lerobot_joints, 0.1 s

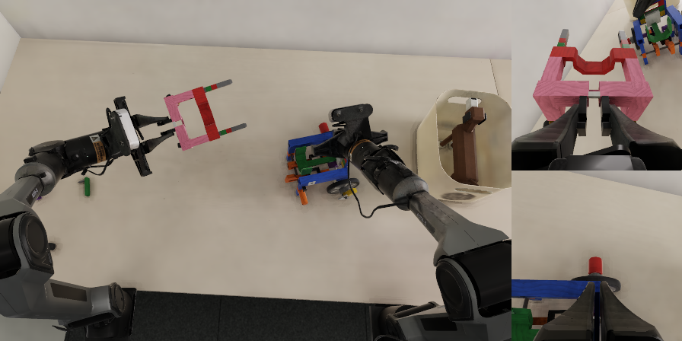R joints 18 95 -48 -30 3 32, 399 -169 125, 67 18 -72, 27 -96 1, 4. L joints 15 94 -44 94 -62 -18, 356 210 191, 55 -74 -38, -80 -36 -48, 28. Camera -3 0 878, 37 2 -93, 6 -100 0
{"right_j1.pos": 18.3, "right_j2.pos": 94.8, "right_j3.pos": -48.4, "right_j4.pos": -29.5, "right_j5.pos": 3.4, "right_j6.pos": 31.5, "right_grip.pos": 4, "left_j1.pos": 15.5, "left_j2.pos": 94.4, "left_j3.pos": -43.7, "left_j4.pos": 94.4, "left_j5.pos": -62.5, "left_j6.pos": -18.2, "left_grip.pos": 29}

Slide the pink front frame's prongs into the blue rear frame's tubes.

{"right_j1.pos": 18.3, "right_j2.pos": 94.8, "right_j3.pos": -48.4, "right_j4.pos": -29.5, "right_j5.pos": 3.4, "right_j6.pos": 31.5, "right_grip.pos": 0, "left_j1.pos": 8.3, "left_j2.pos": 99.1, "left_j3.pos": -38.6, "left_j4.pos": 95.5, "left_j5.pos": -61.2, "left_j6.pos": -24.4, "left_grip.pos": 0}
